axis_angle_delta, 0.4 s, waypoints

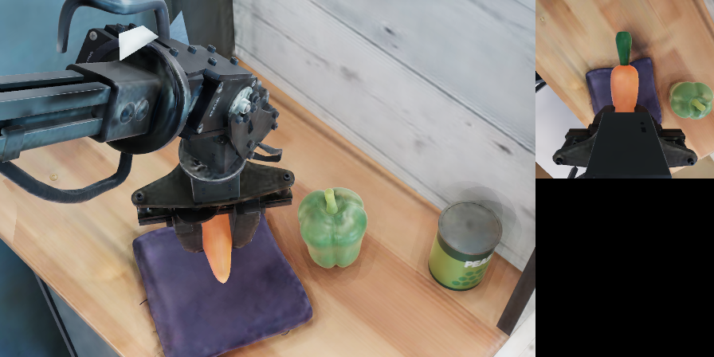R 306 114 68, 4 10 -99, 85 -53 -1, 20. Camera 123 -142 549, 40 44 -81, 74 -67 0

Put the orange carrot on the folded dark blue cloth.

position: -1.9 -2.3 -2.8; rotation: 0.33 -0.60 -0.73 1.5; gripper: 0.0
